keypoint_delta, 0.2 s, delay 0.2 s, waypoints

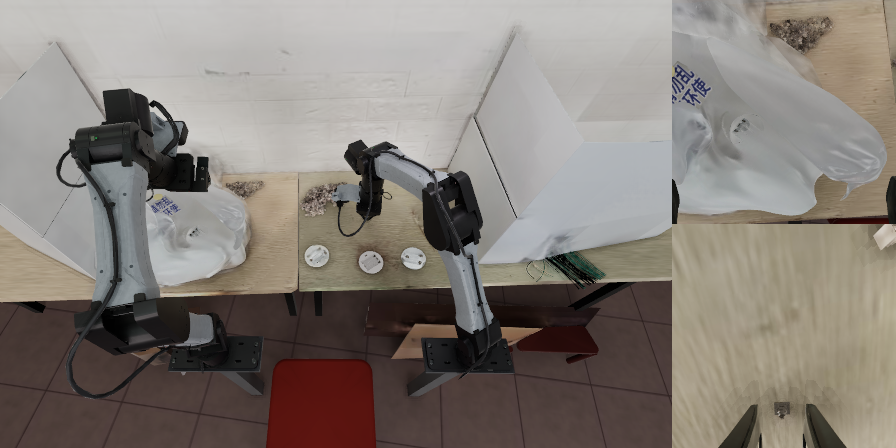R 114 844 576, 0 100 2, 10 -2 99, 22. L -300 561 460, 0 87 49, 100 -1 1, 98. Camera 867, 2 84 54, 100 -3 0

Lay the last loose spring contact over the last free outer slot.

R503506501501500492501501501 L500500500
